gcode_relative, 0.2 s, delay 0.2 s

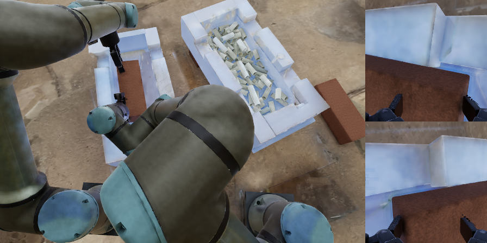R 384 269 112, 47 9 -88, 87 16 47, 80. L 591 321 104, -44 -18 -88, 82 33 -48, 80. Camera 75 0 925, 31 3 -95, 5 -100 -2

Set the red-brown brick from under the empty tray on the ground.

T1 G91 G1 X1.2 Y-4.9 Z3.9 A0.0 B0.0 C0.0 S80.2
T2 G91 G1 X1.7 Y-4.2 Z3.8 A0.0 B0.0 C0.0 S80.2
